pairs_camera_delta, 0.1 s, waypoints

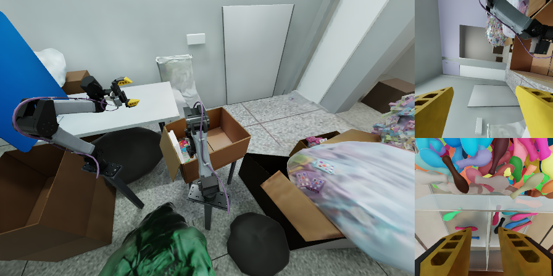R -85 124 1020, 1 71 71, 89 -32 31, 36. L -389 -244 762, 99 -11 3, 6 75 66, 93. Camera 715, 1 -68 -74

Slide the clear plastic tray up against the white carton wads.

R: position x=+11 y=-60 z=-80 rotation rx=+1.3 ry=+0.2 rz=+0.5 grip=-1 | L: position x=+1 y=+0 z=+0 rotation rx=-0.1 ry=+0.2 rz=+0.3 grip=+1
